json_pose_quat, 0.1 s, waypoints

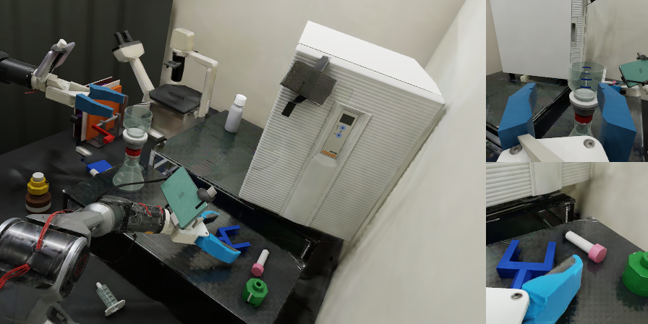R 369 -393 189, 74 -59 -33, -62 -78 -1, 97. L 410 4 358, 41 -91 -4, -91 -41 1, 79. Camera -253 -536 786, 83 21 -51, 40 -87 29
{"right": {"position": [0.369, -0.393, 0.189], "rotation": [0.188, 0.770, -0.271, 0.546], "gripper": 0.097}, "left": {"position": [0.410, 0.004, 0.358], "rotation": [0.380, 0.608, -0.387, 0.580], "gripper": 0.079}}

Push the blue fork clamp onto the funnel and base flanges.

{"right": {"position": [0.382, -0.402, 0.175], "rotation": [0.194, 0.769, -0.264, 0.548], "gripper": 0.098}, "left": {"rotation": [0.381, 0.606, -0.391, 0.579]}}
